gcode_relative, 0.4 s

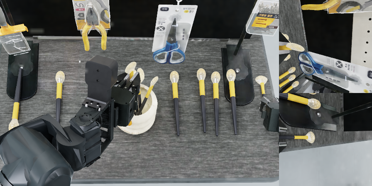R 580 -313 39, 71 -2 -71, -2 -100 0, 20. L 548 39 187, 84 -35 -42, -33 -94 13, 7. Camera 153 29 875, 47 -1 -88, 3 -100 3

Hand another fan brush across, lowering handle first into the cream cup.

T1 G91 G1 X2.7 Y0.1 Z-19.6 A0.0 B0.0 C0.0 S19.8
T2 G91 G1 X-3.5 Y1.8 Z-35.0 A-0.7 B2.1 C-0.5 S0.0
